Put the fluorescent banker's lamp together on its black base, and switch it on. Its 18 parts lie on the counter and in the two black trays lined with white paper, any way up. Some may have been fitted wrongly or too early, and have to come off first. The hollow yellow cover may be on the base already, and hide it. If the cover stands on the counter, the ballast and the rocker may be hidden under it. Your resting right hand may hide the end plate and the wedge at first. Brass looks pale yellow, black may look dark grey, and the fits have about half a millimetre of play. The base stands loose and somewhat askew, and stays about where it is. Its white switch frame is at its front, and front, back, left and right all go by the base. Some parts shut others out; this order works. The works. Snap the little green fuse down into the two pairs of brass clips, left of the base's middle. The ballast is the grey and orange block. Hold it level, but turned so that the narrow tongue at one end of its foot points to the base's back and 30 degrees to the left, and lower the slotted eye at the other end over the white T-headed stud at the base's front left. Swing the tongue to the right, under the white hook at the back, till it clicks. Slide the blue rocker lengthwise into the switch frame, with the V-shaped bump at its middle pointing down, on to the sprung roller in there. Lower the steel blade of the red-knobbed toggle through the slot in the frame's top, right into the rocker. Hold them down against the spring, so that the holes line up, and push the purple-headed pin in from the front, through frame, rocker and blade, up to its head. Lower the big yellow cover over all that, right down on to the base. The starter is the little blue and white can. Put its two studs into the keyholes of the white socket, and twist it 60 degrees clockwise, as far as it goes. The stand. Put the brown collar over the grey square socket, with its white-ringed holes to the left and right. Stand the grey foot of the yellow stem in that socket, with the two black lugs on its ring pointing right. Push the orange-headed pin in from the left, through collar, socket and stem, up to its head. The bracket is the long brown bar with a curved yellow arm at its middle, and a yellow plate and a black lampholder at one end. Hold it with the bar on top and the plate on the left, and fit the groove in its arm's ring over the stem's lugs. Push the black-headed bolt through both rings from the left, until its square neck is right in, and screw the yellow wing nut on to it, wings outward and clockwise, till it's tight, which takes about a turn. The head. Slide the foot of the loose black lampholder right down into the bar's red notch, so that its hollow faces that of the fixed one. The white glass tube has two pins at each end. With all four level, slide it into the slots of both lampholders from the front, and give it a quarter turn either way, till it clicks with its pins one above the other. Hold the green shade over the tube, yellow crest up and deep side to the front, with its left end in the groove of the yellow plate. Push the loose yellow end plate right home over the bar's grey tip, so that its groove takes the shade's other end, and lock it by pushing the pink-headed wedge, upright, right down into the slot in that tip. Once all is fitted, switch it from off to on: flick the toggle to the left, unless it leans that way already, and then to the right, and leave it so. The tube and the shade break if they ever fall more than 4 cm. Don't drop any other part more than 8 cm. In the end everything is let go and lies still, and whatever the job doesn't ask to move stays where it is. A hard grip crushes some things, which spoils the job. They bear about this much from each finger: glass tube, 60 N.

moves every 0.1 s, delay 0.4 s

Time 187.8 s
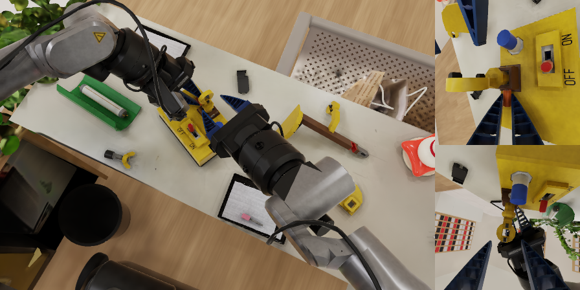C574 R499652316451549572424517437044e564596210 L492672327564576490432550447012e398612291

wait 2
L500501499500500500514
L500501499500499500507
hold
L499501502
L499500502
hold
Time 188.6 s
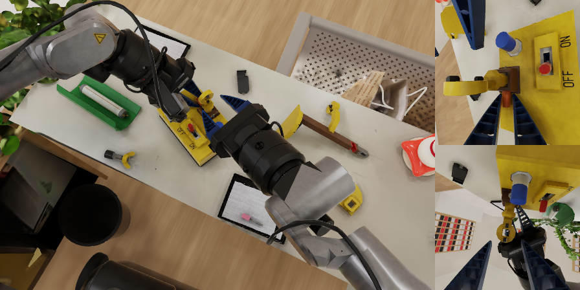C574 R499652316451549572424517437044e564596210 L493672326564576490432550446021e398612291

hold
hold
hold
hold
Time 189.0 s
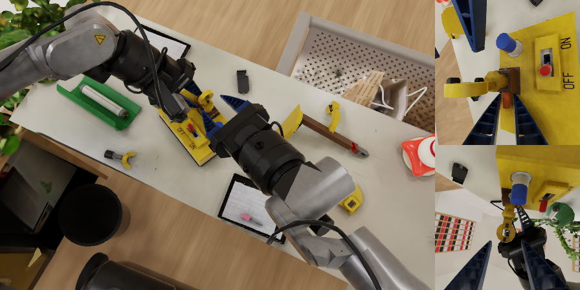C574 R499652316451549572424517437044e564596210 L492673326564576490432550446019e397612291

hold
L493492501
L486484502
L479476498499498500500
L476472491497497500500
L466474479493492502515
L460476469490487504515
L453486466488485505509
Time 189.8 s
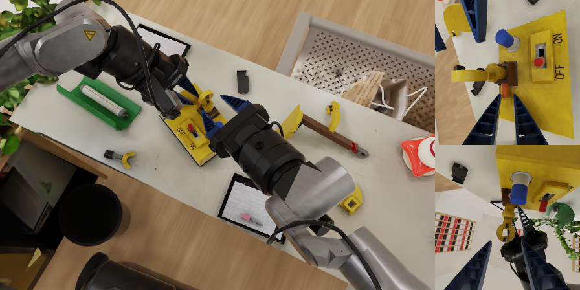C574 R499652316451549572424517437044e564596210 L487668326564576491433549445019e390609291

L449493466487483506500
L446503467485481508500
L448509468484481508500e459492478
L451518472484480509500e466497479
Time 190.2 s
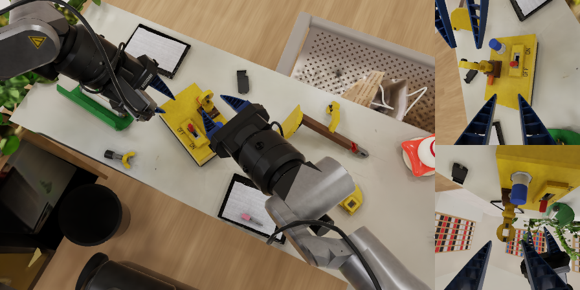C574 R499652316451549572424517437044e564596210 L471659315561578491442537428033e373603289

L453525475484480510500
L462530484487484509500
L471533490488487508500
L482527495492491505500
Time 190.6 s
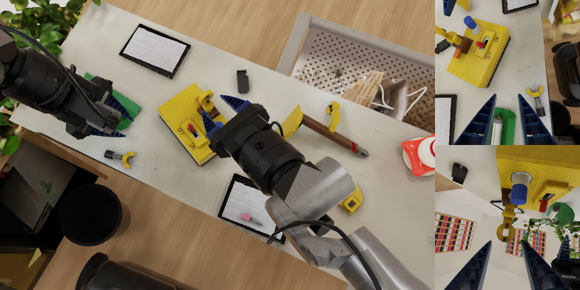C574 R499652316451549572424517437044e564596210 L449663303554583489464512408033e357599281

L489519498495494503500
L496509499497497501500
L500502500
L502499500
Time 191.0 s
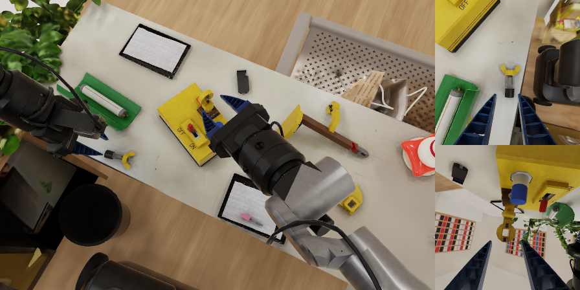C574 R499652316451549572424517437044e564596210 L437676298547587485482493402033e351599277

L503499499
L503499499
L502498500
L501499500
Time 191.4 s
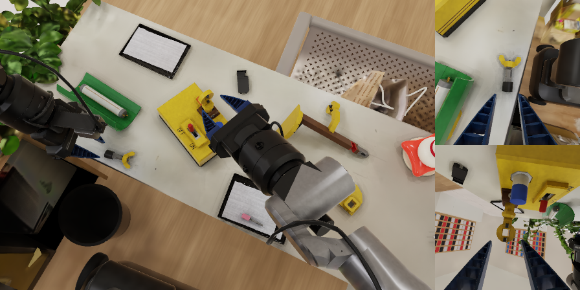C574 R499652316451549572424517437044e564596210 L435678298546587485485491402033e350600276

hold
hold
hold
L505508499497500501500
L508518498494499501500
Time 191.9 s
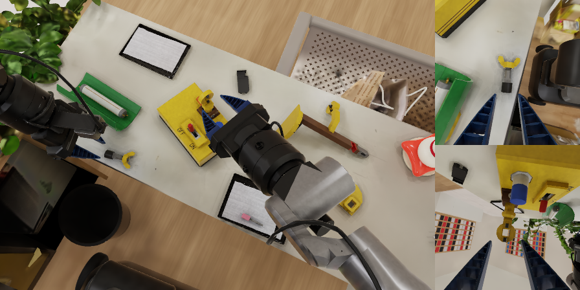C574 R499652316451549572424517437044e564596210 L435678297546587484485490402033e351602277

L508521496496500501500
L506518497
L503510498
L500504499
L499501500499499500467
L499501500499499500467
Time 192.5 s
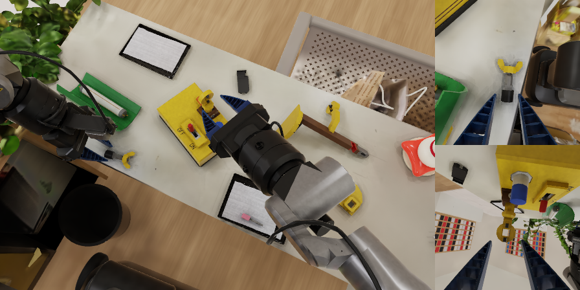C574 R499652316451549572424517437044e564596210 L439685297546587480485486402033e354605278

L499502499499500500480
L499501499500500500481
L499501499500500501481
hold
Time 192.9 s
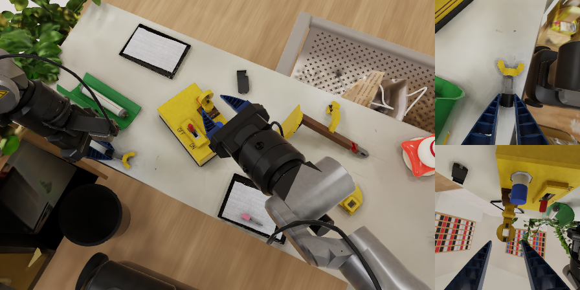C574 R499652316451549572424517437044e564596210 L439685297546587480485485402020e355606279

hold
hold
hold
R502496495495504505511
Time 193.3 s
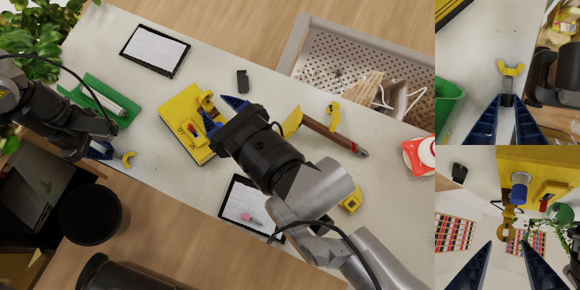C574 R499652316451549572424517437044e564596210 L439685297546587480485485402020e355607279

R504493491490508511511
R506488486484514519507
R507486482478518525500
R506487483476519527500
R504488487476520527500
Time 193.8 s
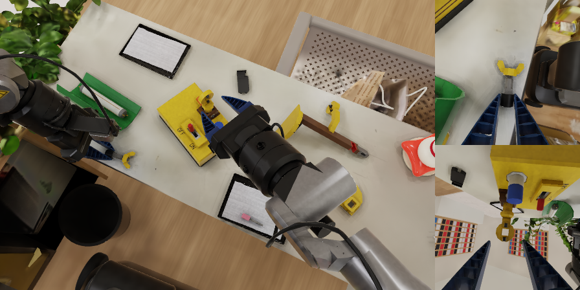C574 R500651314451551571420506441054e565594208 L439685297546587480485485402020e355607279

R501489491475520527500
R499490493475519527500
R499491495476520527500e500501499
R500493496475520526500e500503499
